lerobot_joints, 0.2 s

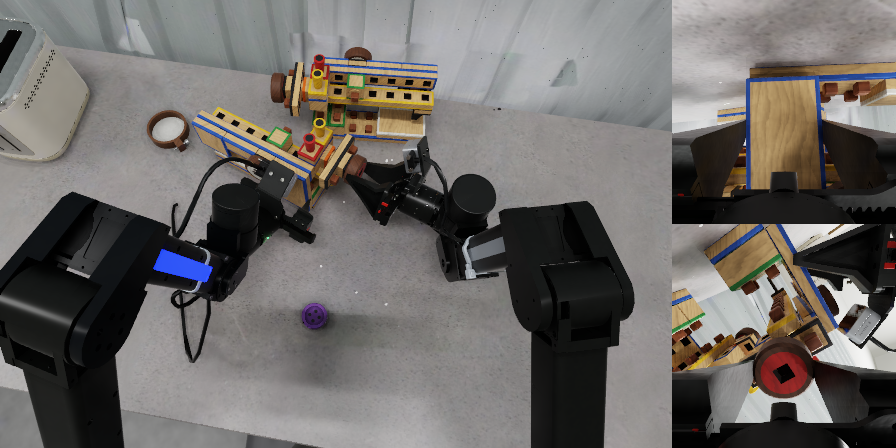R joints 12 146 68 77 -54 29, 478 -12 127, 41 91 0, -77 35 53, 51. L joints -15 125 48 47 8 8, 459 104 62, 76 -35 -55, 44 90 4, 63. Camera 134 1 757, 37 3 -93, 8 -100 0
{"right_j1.pos": 11.9, "right_j2.pos": 145.6, "right_j3.pos": 68.3, "right_j4.pos": 76.8, "right_j5.pos": -54.3, "right_j6.pos": 29.3, "right_grip.pos": 56, "left_j1.pos": -15.3, "left_j2.pos": 124.8, "left_j3.pos": 47.5, "left_j4.pos": 46.6, "left_j5.pos": 7.5, "left_j6.pos": 8.5, "left_grip.pos": 69}

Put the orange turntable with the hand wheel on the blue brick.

{"right_j1.pos": 11.5, "right_j2.pos": 145.5, "right_j3.pos": 68.2, "right_j4.pos": 76.5, "right_j5.pos": -54.2, "right_j6.pos": 23.3, "right_grip.pos": 12, "left_j1.pos": -15.2, "left_j2.pos": 124.7, "left_j3.pos": 47.7, "left_j4.pos": 47.3, "left_j5.pos": 6.3, "left_j6.pos": 7.9, "left_grip.pos": 24}
